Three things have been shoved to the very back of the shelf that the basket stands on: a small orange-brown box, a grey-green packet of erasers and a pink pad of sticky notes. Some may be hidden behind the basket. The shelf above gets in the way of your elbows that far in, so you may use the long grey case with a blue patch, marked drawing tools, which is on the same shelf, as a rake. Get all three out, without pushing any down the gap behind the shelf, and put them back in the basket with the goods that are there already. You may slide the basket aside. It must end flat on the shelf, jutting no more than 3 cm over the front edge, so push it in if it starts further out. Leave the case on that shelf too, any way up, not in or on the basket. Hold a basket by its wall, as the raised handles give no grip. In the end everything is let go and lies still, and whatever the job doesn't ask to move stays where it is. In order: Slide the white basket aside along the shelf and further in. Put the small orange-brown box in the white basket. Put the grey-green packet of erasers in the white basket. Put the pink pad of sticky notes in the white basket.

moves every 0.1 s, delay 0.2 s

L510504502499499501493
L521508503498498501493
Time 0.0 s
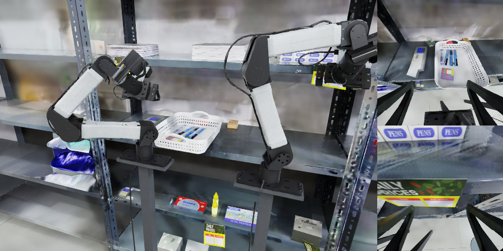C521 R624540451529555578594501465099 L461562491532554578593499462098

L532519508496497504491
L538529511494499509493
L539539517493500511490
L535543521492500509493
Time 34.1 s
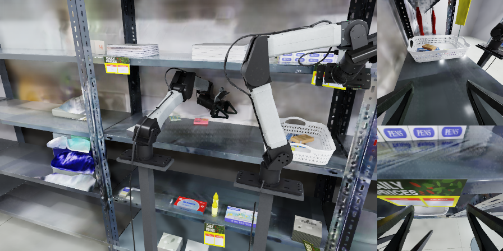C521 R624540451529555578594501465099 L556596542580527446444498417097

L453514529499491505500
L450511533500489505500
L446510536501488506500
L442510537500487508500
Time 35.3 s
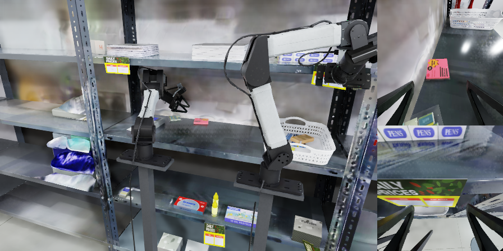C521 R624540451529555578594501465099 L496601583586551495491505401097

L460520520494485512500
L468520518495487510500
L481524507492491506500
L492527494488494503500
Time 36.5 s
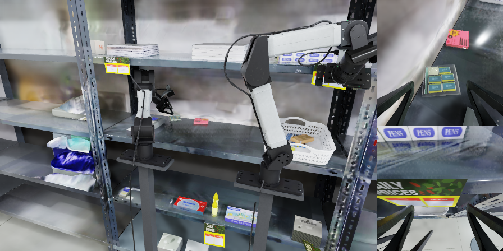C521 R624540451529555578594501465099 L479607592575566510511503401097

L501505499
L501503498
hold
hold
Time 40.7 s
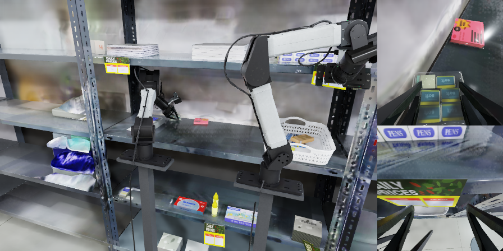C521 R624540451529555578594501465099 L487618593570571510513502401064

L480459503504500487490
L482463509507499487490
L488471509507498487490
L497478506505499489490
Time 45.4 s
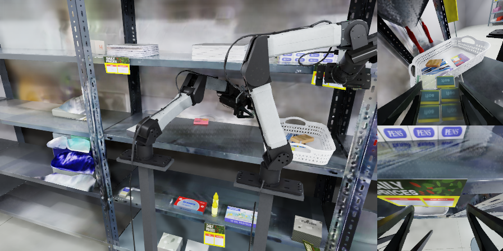C521 R624540451529555578594501465099 L587590531577522440436535431064

L528450495489497500490
L528461487484497504490
L529465481482497507490
L537482467479496513490
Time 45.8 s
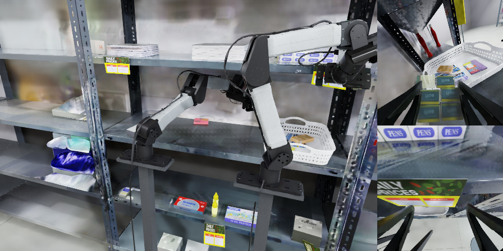C521 R624540451529555578594501465099 L597580534581515444443539428064

L546492458479494516490
L553508448481491520490
L555520444483488522490
L552531444488485523490
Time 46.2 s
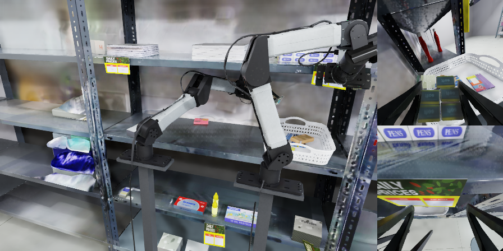C521 R624540451529555578594501465099 L609576525581512443442525423064

L548538446491483524490
L541532449496480522490
L536522452500478519490
L528523459503477517490
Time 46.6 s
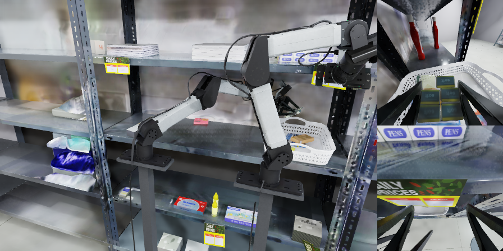C521 R624540451529555578594501465099 L624583504582523447445504417064

L523517467506477514490
L516509480508477510490
L512502489509478506490
L508498497508480504490
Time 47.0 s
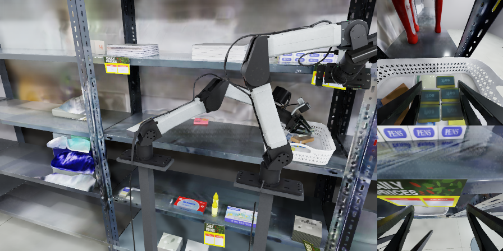C521 R624540451529555578594501465099 L632600486581543460458494409064

L506493500507482502490
L505486501506485500490
L504481500505487499490
L502489499504491500490
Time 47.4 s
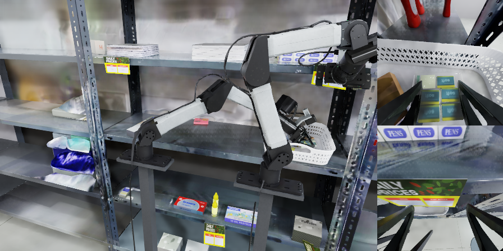C521 R624540451529555578594501465099 L633612483580555477474498404064

L500499498502493502490
L501494498501495500490
L501491498501496500490
L501491497501496499490
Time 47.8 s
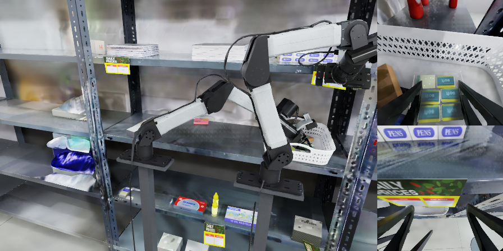C521 R624540451529555578594501465099 L632615483580558481478499402064

L501490497501497499490
L501490496501497499490
L502489496501497499490
L502488497501497499490
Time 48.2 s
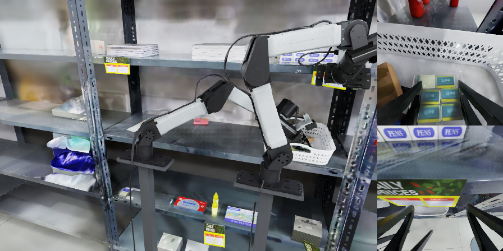C521 R624540451529555578594501465099 L632616483579558482479499402064

L502488499
L502487502
L502487501
L502488500
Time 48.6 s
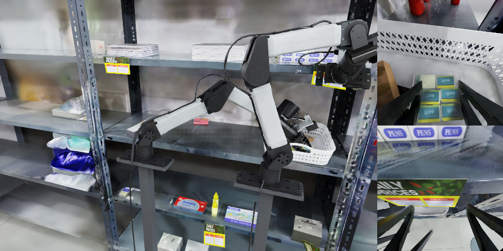C521 R624540451529555578594501465099 L632616482579559484481499402064

L501491500
L501495500
hold
hold
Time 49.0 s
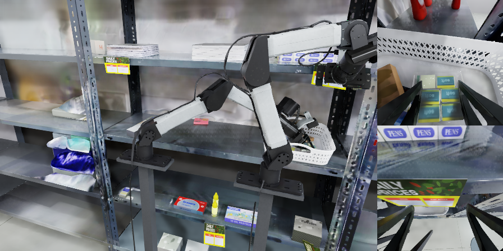C521 R624540451529555578594501465099 L632613483580558485482500402064

hold
L500501499500501500524
L500501499500501500524
L500501499500501500519
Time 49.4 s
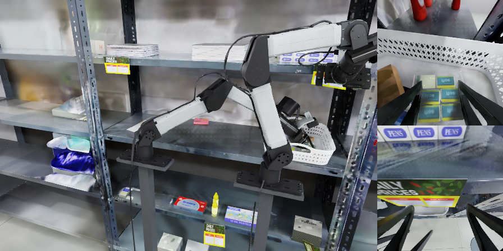C521 R624540451529555578594501465099 L632613483580558485482500402065

hold
hold
hold
L504493504504497500500
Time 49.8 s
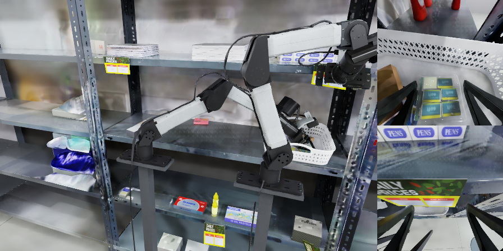C521 R624540451529555578594501465099 L632613483580558485482500402086

L507486510508493500500
L508480517513488501500
L508479521518485502500
L505471525522479500500
L504461529525475497500
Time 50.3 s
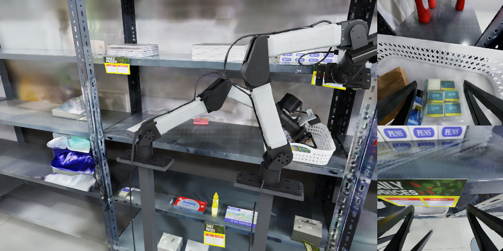C521 R624540451529555578594501465099 L634609484580560493487505401086

L498462530526471495500
L494460531526469493500
L484460532524467491500
L475469532522466491500
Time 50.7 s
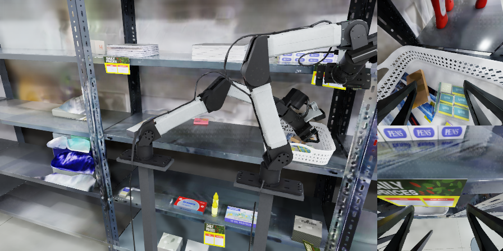C521 R624540451529555578594501465099 L636598490581553526511530405086

L462475535518466490500
L452476537515466488500
L440476533510469489500
L433475527505472490500
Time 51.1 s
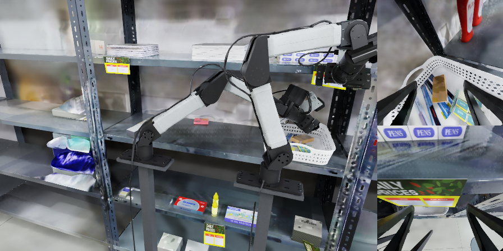C521 R624540451529555578594501465099 L632587496577534554539541418086

L427477522500475490500
L424478518496478488500
L420489519493480489500
L418498521491482490500
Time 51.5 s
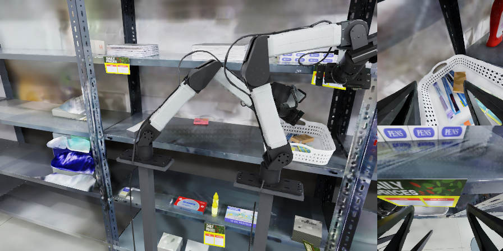C521 R624540451529555578594501465099 L612578503566521573562539432086

R487502500500500495500 L418505525490483491500
R474503501500499490500 L418507530489484491500
R460513503500498489500 L417514534488484494500
R456522505500497490500 L418521532488486496500
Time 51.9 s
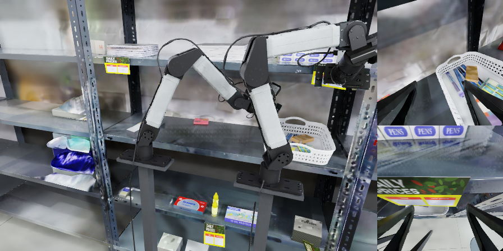C521 R622541451530555578594499465099 L587574506558522579574527438086

R454537509501494492500 L420527529487487498500
R453545514501492493500 L422530526487489499500
R455551520502488494500 L424529522486491499500
R457553525502486496500 L425527519486491499500
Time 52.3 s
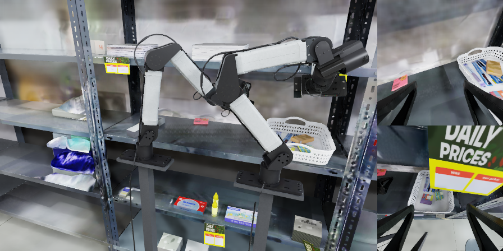C521 R607549453534552578594487468099 L560577516547528584583518448086

R468551527502487501500 L427526516486492499500
R478548527501490505500 L429526513487492499500
R489545528498495510500 L431525510487492500500
R494544530496498513500 L434525507488492500500
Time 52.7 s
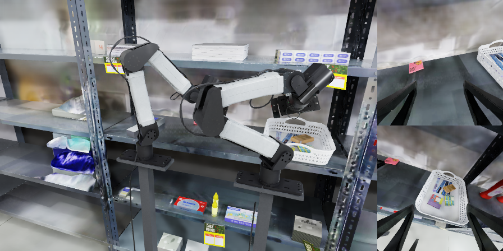C521 R593564463522545587596474489099 L534582523539539584588510455086

R495538533495502513500 L440521504489492500500
R494536535494504512500 L443521501489493501500
R491532537494507510500 L449518499490493501500
R491530537494509508500 L453516498491494501500
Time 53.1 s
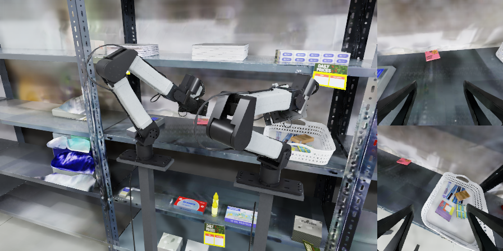C521 R587574476507544590598478503099 L511585525530547583593505464086

R487528538494511507500 L457515496492494501500
R484526539494512505500 L459515494492495502500
R477519543496514504500 L462512493493495502500
R473511546498516502500 L464510493493495503500
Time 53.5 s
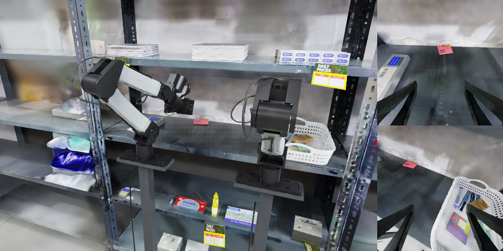C521 R577580494498545589598485509099 L493586525522552582597500474086

R467505548499518501500 L466505492494495502500
R463494552503519500500 L468500492495495502500
R459493549505520500500 L469495490496495501500
R457496546505520500500 L469491489497494501500
